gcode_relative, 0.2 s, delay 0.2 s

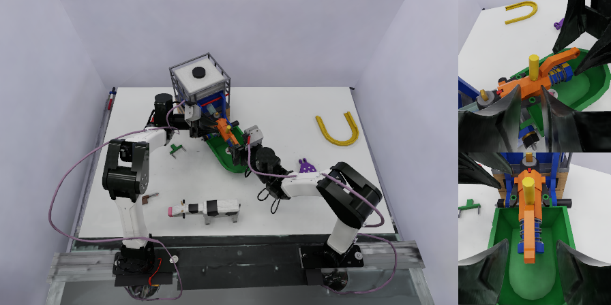R 375 -7 131, 87 47 -16, 48 -88 -2, 59. L 432 77 169, 3 -100 -7, -98 -2 -19, 22. Camera -169 60 981, 52 -3 -86, -3 -100 2

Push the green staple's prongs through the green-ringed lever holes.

T1 G91 G1 X0.0 Y-0.3 Z0.4 A-0.2 B0.1 C-0.1 S59.5
T2 G91 G1 X0.0 Y0.0 Z0.0 A0.0 B0.0 C0.0 S21.5
